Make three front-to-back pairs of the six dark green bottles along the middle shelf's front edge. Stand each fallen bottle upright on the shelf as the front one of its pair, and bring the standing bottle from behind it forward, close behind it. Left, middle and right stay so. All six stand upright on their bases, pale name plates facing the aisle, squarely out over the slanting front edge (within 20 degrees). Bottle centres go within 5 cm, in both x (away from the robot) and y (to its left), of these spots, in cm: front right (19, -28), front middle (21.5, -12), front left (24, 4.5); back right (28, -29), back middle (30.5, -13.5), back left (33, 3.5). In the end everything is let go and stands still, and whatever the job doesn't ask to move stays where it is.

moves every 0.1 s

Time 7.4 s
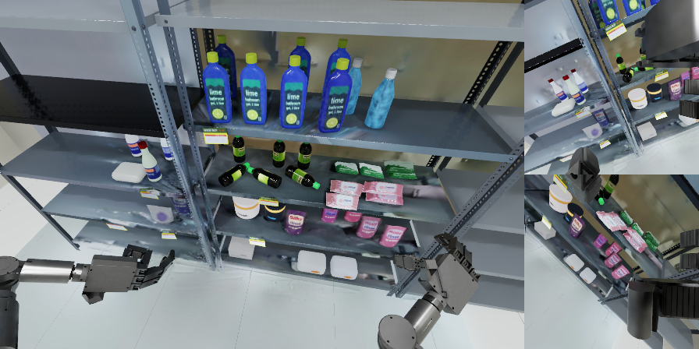C543 R610669345485569571402496483124e603635241 L399676350466545583594510532129e384631260 E500543

R501500500e500500500 B500500498
R503499503500499500500e502500500 L501502497
R505500505499499500500e504499499 L501502497
R508502506498498500500e505499499 L501502498
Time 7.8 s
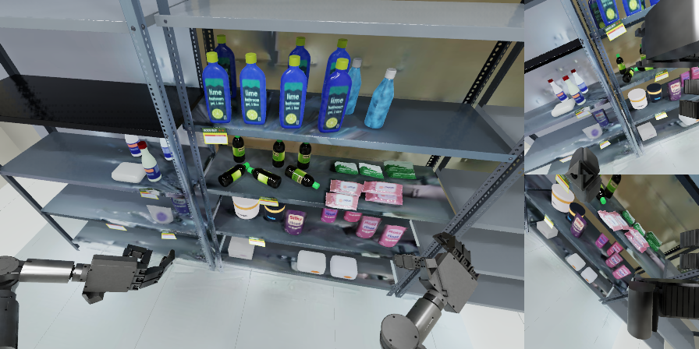C543 R610670346483570569402495481124e604635240 L399676350466545583594510532129e384631260 E500543

R510503507498497500500e507499497 L501502498
R512503508497497500500e508499496 L501501498
R513503509496496500500e509498495
R515503509496495501500e510498494
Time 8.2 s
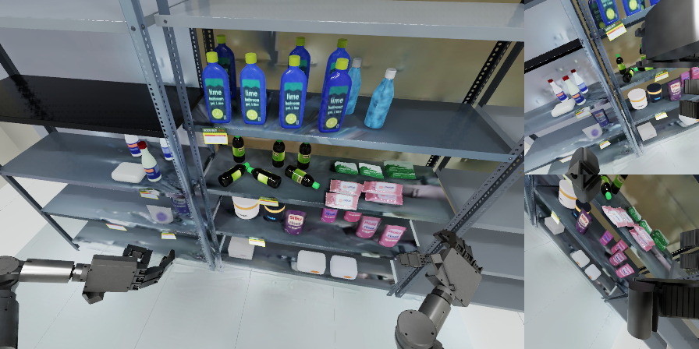C543 R616672349479574563403493475124e607634238 L399676350466545583594510532129e384631260 E500543

R517502510497494501500e512497493
R517500510497493500500e512497493
R517498510496493500500e513496492
R517495510497492500500e513496492
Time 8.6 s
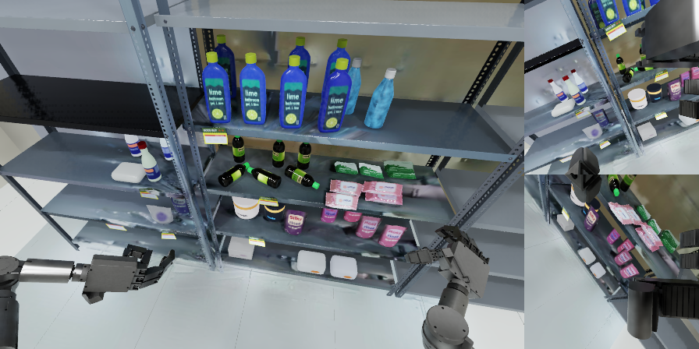C543 R622674352473578557406491467124e611633235 L399676350466545583594510532129e384631260 E500543

R517492509498490500500e514495491
R517488509498490499500e515494490
R515484508498489498500e515494491
R513480507499488498500e515493490
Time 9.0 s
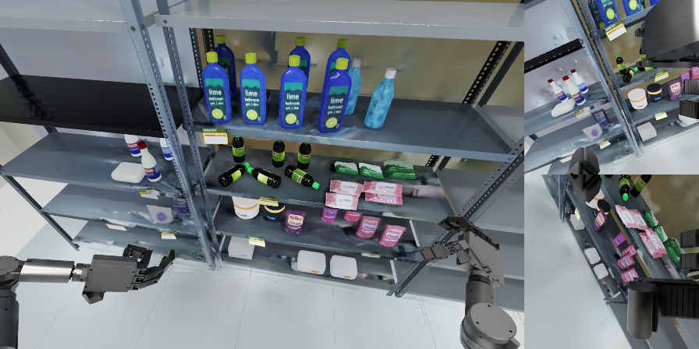C543 R629669355464580547413490451124e618630229 L399676350466545583594510532129e384631260 E500543

R510476506500487497500e515493490
R507472504500486496500e514492490
R504468502500485495500e514491490
R501466499501484494500e514491491
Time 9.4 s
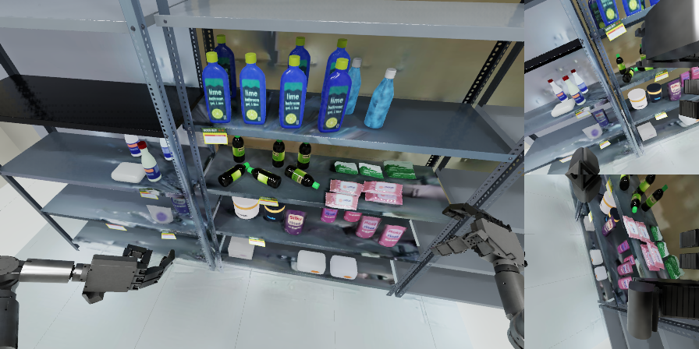C543 R632657355460583538426495433124e624627225 L399676350466545583594511532129e384631260 E500543

R497464496501484493500e514490491
R494464493501483491500e514490491
R489463491501482491500e513490492
R487465487501482489500e512490493
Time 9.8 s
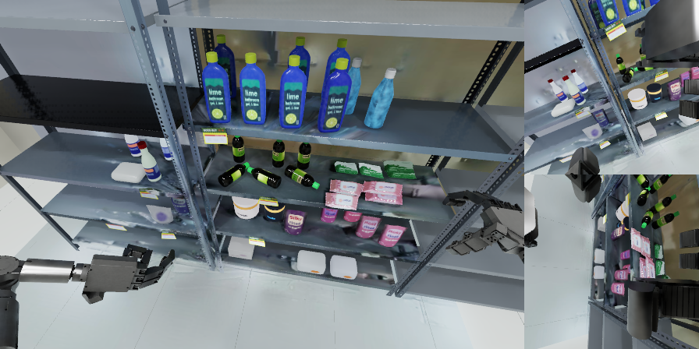C543 R629642351463588528446504416124e630622220 L399676350466545583594511532129e384631260 E500543

R483465484501482491500e509491493
R483470481501482487500e513489493
R481473478501482487500e513489494
R479476476500482488500e510490494
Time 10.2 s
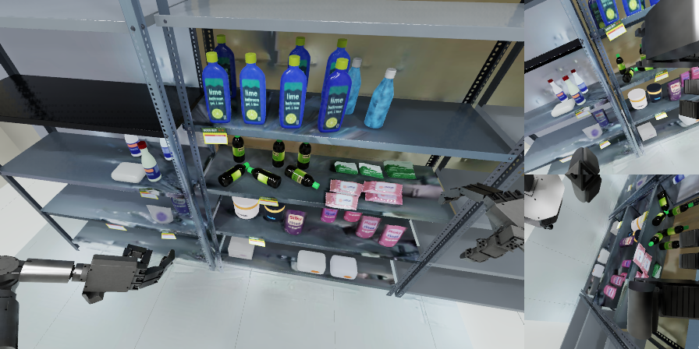C543 R622631343471593521469512405124e634619217 L399676350466545583594511532129e384631260 E500543

R480480474499482486500e509491496
R481484473499483486500e509491496
R483487473499484486500e508491496
R485490473499485487500e507492497
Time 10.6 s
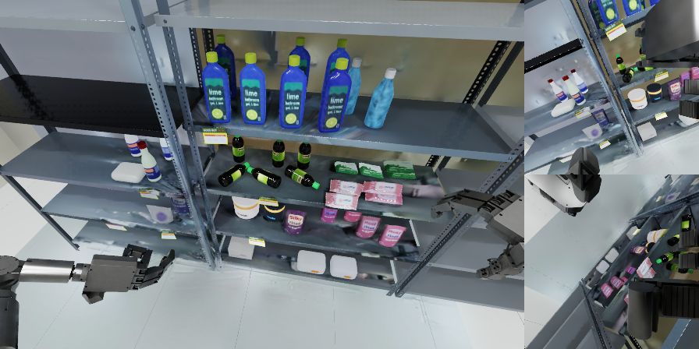C543 R613624329489599512501512401124e638614214 L399676350466545583594511532129e384631260 E500543

R487493474499486487500e506493497
R489496476499488488500e505494497
R491498478499489489500e505494497
R493498480499490491500e505495499
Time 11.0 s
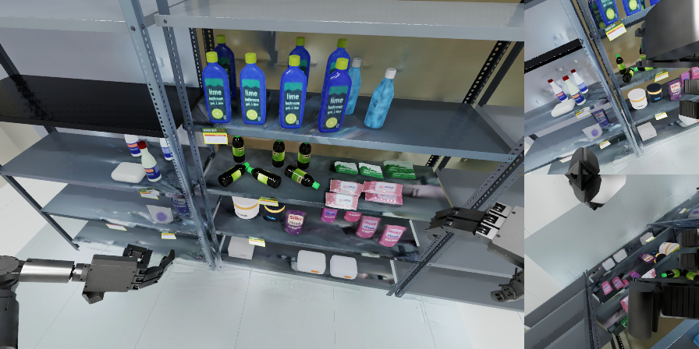C543 R608623319503600509519509402124e640612213 L399676350466545583594511532129e384631260 E500543

R495498484499492492500e503496499
R497499488499494494500e503497500
R498499492500496495500e502498500
R499499496500498497500e501499500
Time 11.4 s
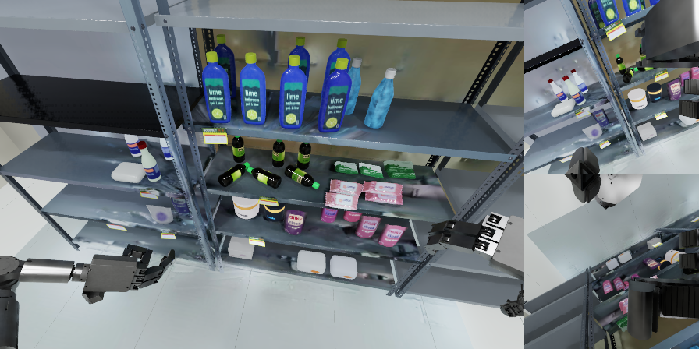C543 R606624312512599508530504405124e641610212 L399676350466545583594511532129e384631260 E500543

Re500500501
R500498502
R500498502
R500498502
R500498502
hold
R521510525506502490500
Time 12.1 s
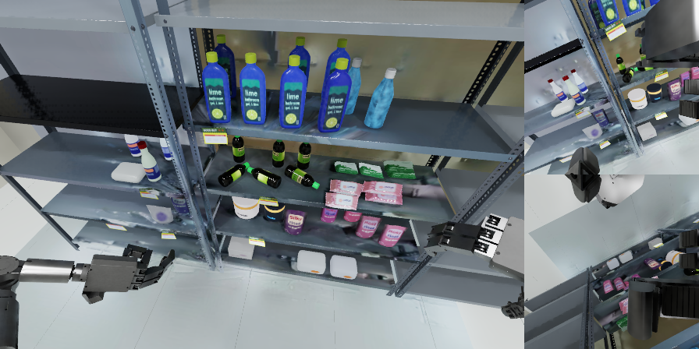C543 R609625314516598510530505405124e642610213 L399676350466545583594511532129e384631260 E500543

R541522549511504480500
R558523559515503469500
R570520563519502460500
R566509553519499457500
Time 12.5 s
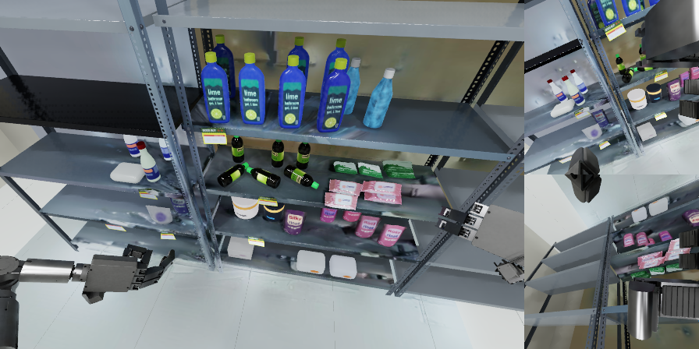C543 R631633336556578529531512406124e646611222 L399676350466545583594511532129e384631260 E500543

R558499541517497457500
R549489532516495457500
R541482524515494457500
R530477518514493457500
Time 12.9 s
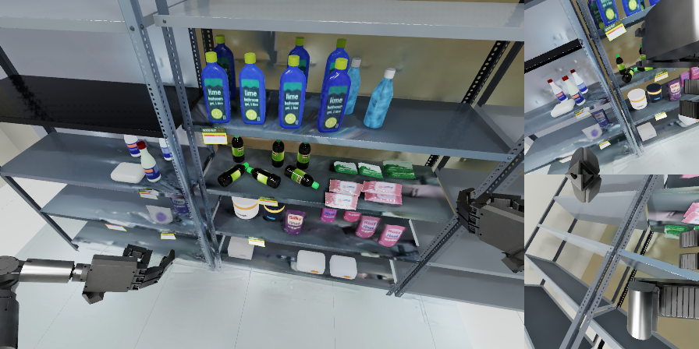C543 R655627353586508550549509413123e648610225 L399676350466545583594511532129e384631260 E500543

R522474514513492457500
R512471510511490456495
R504471506510490456495
R495473503509490456500
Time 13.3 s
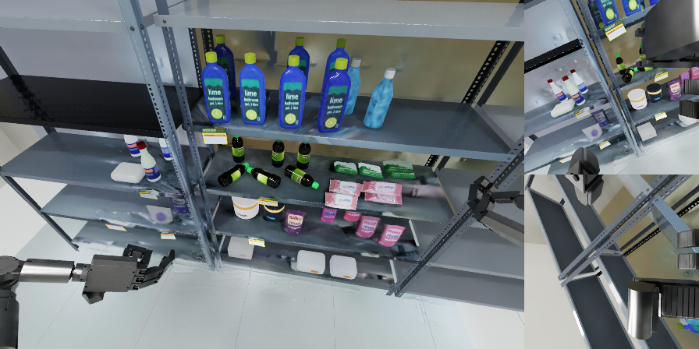C543 R659614357561445557560484422117e650608223 L399676350466545583594511532129e384631260 E500543

R489474500508489456500
R482478497507488455500
R477483495506488456500
R473488493506488456500
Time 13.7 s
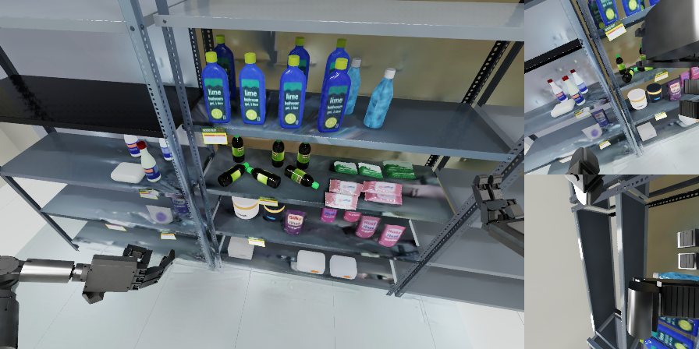C543 R650606355500417556552452429117e650606220 L399676350466545583594511532129e384631260 E500543

R470492492505488455500
R469499489504487456500
R468503487504487456500
R469508485504487455500
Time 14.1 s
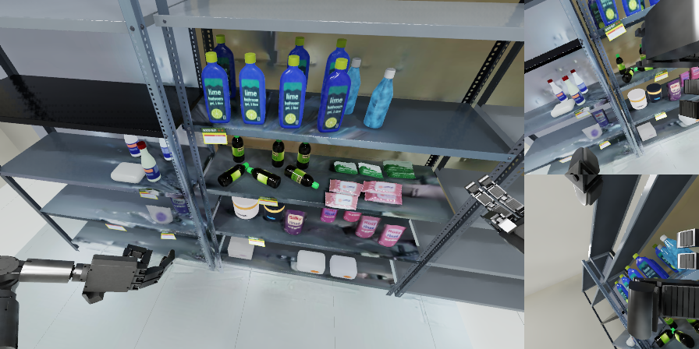C543 R636606350436437544523429433117e651604216 L399676350466545583594511532129e384631260 E500543

R472513484504486455500
R475517483503486456495
R477518482503486456495
R482520481504485456500
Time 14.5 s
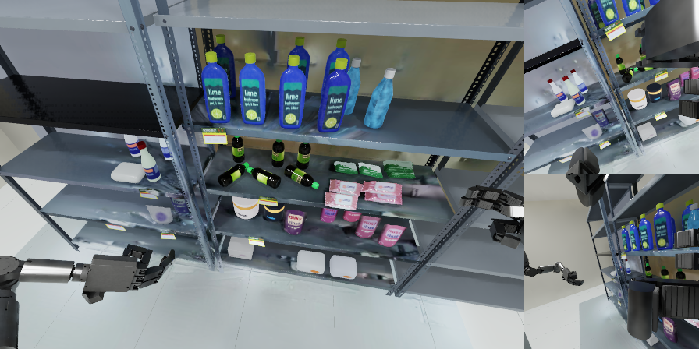C543 R627613344405486527491428431112e651601213 L399676350466545583594511532129e384631260 E500543

R486522481504485457500
R491521482504484457500
R496520482504484456500
R500517483505483456500
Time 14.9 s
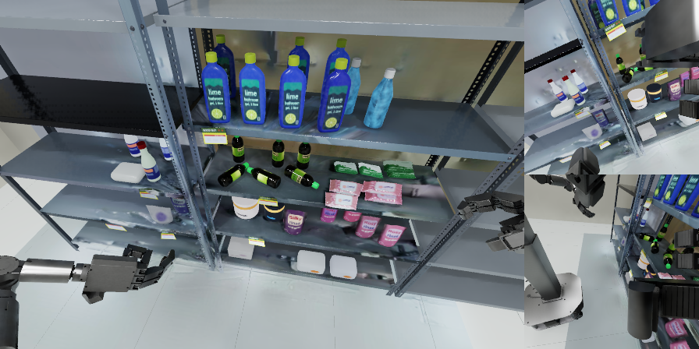C543 R623622336414550505466448422112e652597210 L399676350466545583594511532129e384631260 E500543

R503515485506482457500
R507510488507481458500
R509505491507481459500
R509500495508480459495
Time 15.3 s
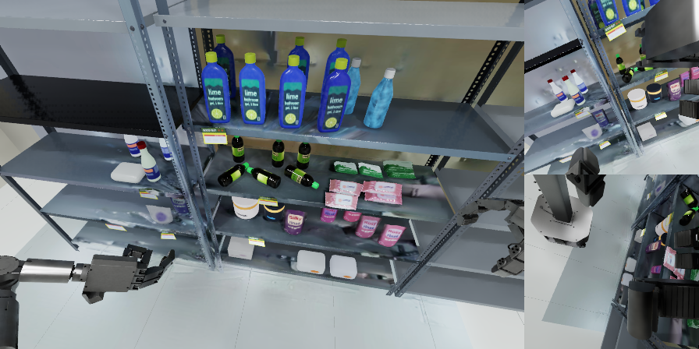C543 R626628330464593493467480408112e653596210 L399676350466545583594511532129e384631260 E500543

R509495498509479460500
R507493501508483470500
R505493503506488479500
R502496502503494489500
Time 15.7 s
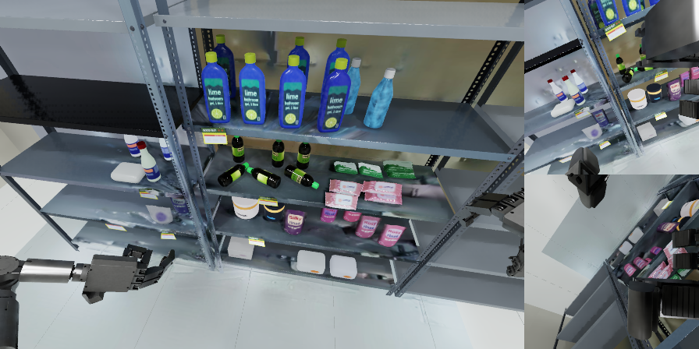C543 R629625330513599502489503401107e653597212 L399676350466545583594511532129e384631260 E500543

hold
hold
hold
R500507500e498509499 L500507500e500507500
R500514500e498516499 L500514500e500514500
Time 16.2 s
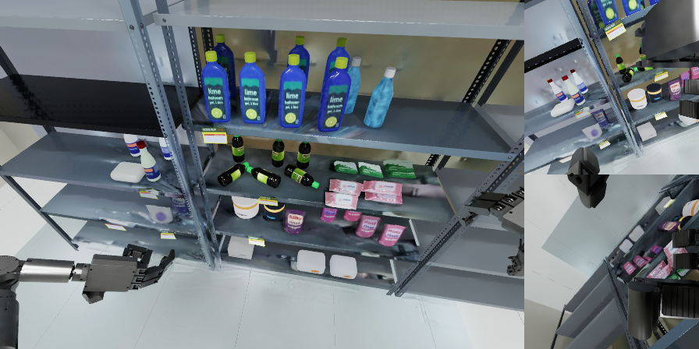C543 R629626330516599503491504401107e653598213 L399677350466545583594510532129e384632260 E500543

R500517500e499518499 L500518500e500518500
R500517500e500518499 L500518500e500518500
R500518500e499518499 L500517500e500518500
R500518500e499518499 L500517500e500517500
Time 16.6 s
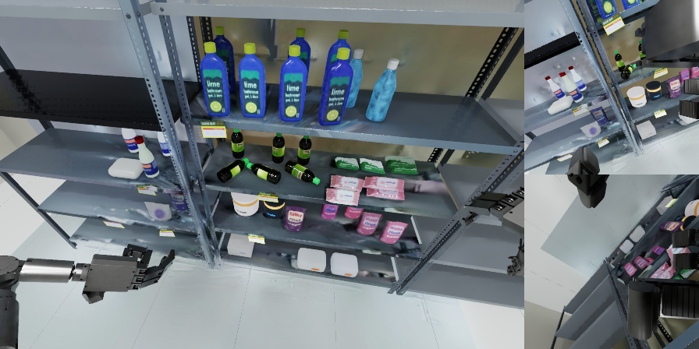C543 R634626326515599503489504401107e656599208 L403677349467545583594510531129e388632259 E500543

R500517500e500517499 L500518500e500517500
R500517500e500517499 L500518500e500518500
R500518500e500518499 L500518500e500518500
R500518500e500518499 L500517500e500518500
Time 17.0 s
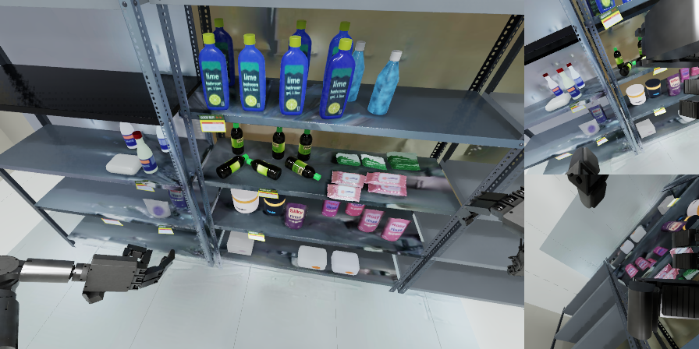C543 R634624326515599503490505401107e656598208 L403676347467545583594510532129e388631257 E500543

R500517500e500518499 L500517500e500518500
R500517500e500517499 L500518500e500518500
R500518500e500517499 L500518500e500517500
R500518500e499518499 L500518500e500517500
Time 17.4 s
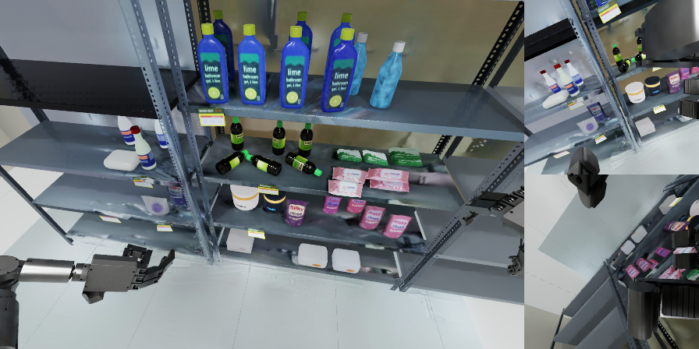C543 R636626326515599503490505401107e658599208 L405677347467545583594510532129e390632257 E500543

R499517500e500518499 L500517500e500518500
R500517500e500517499 L500517500e500518500
R500518500e500518499 L500518500e500518500
R500518500e500518499 L500518500e500518500
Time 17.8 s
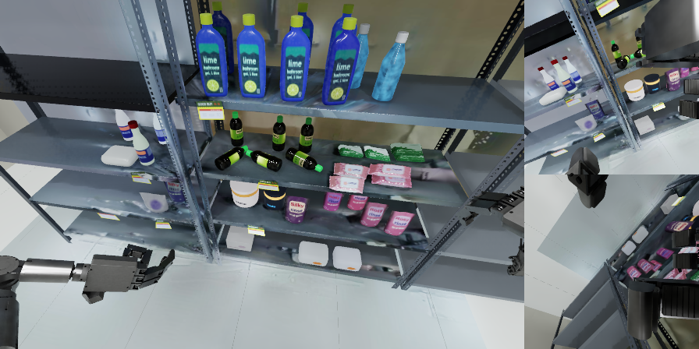C542 R634623325515599503489505401107e655596207 L403674349468545584595510531129e388629259 E500543

R500518500e500518499 L500518500e500518500
R500517500e500517499 L500517500e500517500
R500517500e500517499 L500517500e500517500
R500518500e499518499 L500518500e500518500
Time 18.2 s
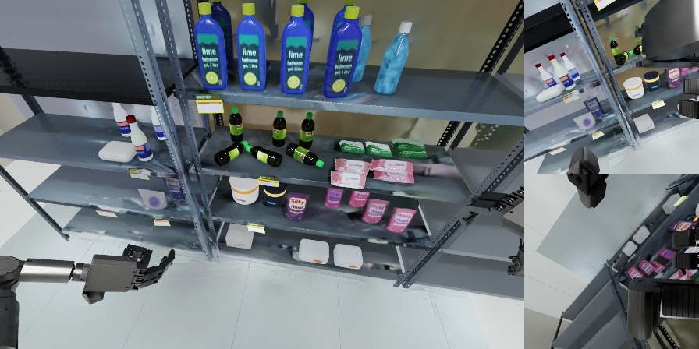C542 R635621331515599503490505401107e657594213 L404672353467545583594510532129e390627263 E500543

R500518500e500518499 L500518500e500518500
R500517500e500517499 L500518500e500518500
R500518500e500517499 L500518500e500518500
R500518500e499518499 L500517500e500517500
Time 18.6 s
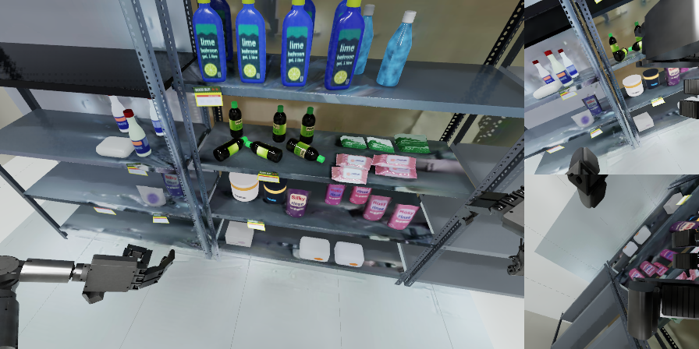C542 R632624327515599503490505401107e655597209 L402676349467545583594510532129e387630259 E500543

R500517500e499518499 L500517500e500517500
R500517500e500517499 L500518500e500518500
R500518500e500518499 L500518500e500518500
R500518500e500518499 L500517500e500518500
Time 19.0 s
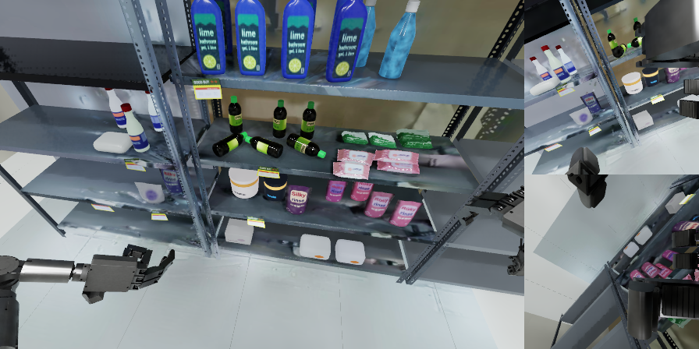C543 R632624326515599503490505401107e655597209 L402676348467545583594510532129e387630258 E500543

R500517500e500517499 L500517500e500518500
R500517500e500517499 L500518500e500518500
R500518500e499518499 L500518500e500518500
R499518500e499518499 L500517500e500517500
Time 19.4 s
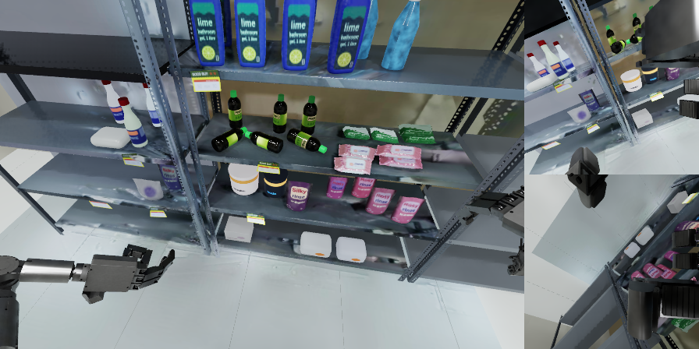C543 R635624323516599503489505401107e656598205 L404676347468545584595510531129e389631258 E500543

R500517500e500517499 L500517500e500517500
R500517500e500517499 L500518500e500518500
R500518500e500518499 L500518500e500518500
R500518500e500518499 L500517500e500518500
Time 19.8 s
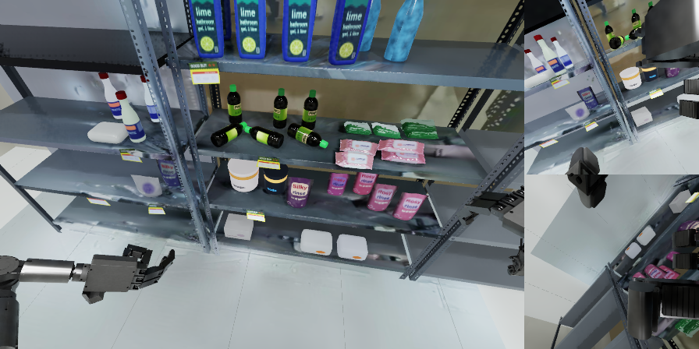C543 R635623324516599503490505401107e657597207 L404675346467545583594510532129e389630256 E500543

R500512500e500512499 L500511500e500512500
R500505500e500506499 L500506500e500506500
R500502500e500503499 L500503500e500503500
R500503500e500503499 L500502500e500504500
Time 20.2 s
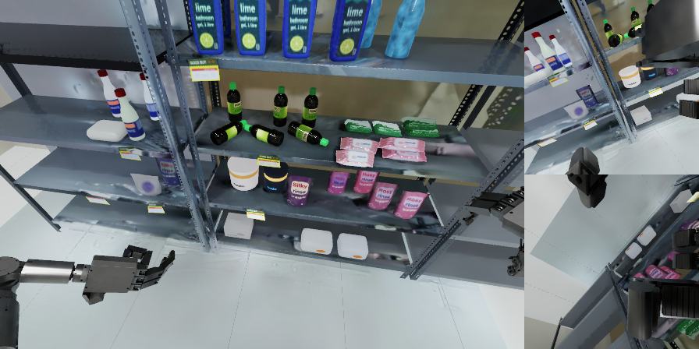C542 R631625331516599503490505401107e653598213 L400677351467545583594510532129e386631262 E500543

R500503500e501503499 L500502500e500505500
R500502500e502503500 L500503500e500506499
R500503500e500504499 L500504500e500505499
R500503500e500503499 L500503500e500504499
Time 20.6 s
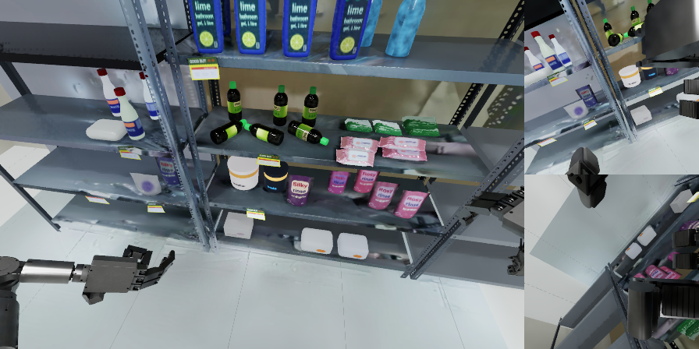C542 R631625331516599503490505401107e654598214 L400677351467545583594510532129e386631262 E500543

R500503500e501503499 L500502500e500505500
R500503500e501504500 L500502500e500506500
R500503500e500504499 L500504500e500504500
R500503500e500503499 L500503500e500503500
